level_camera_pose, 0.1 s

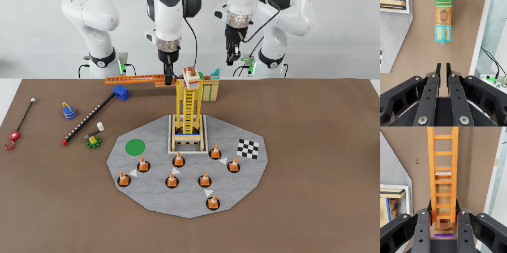R -64 764 788, -5 100 1, -9 -2 100, 32. L 174 684 812, 0 100 0, -10 0 99, 11. Camera 890, 3 81 59, 100 -3 0
R484691447495600501491498600032 L544671453500600500490500599011

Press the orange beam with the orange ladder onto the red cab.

R484691447495600501491498600000
